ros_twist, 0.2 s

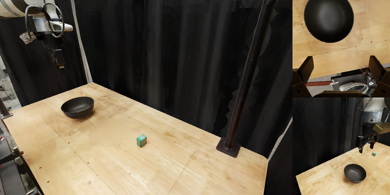R 472 233 265, -5 -6 -100, -11 -99 6, 88. Camera 296 -504 489, 61 63 -49, 71 -70 -2

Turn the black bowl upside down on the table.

twist: {linear: {x: 0.039, y: 0.100, z: -0.078}, angular: {x: -0.19, y: -0.02, z: -0.03}}
gripper: {position: 0.088}
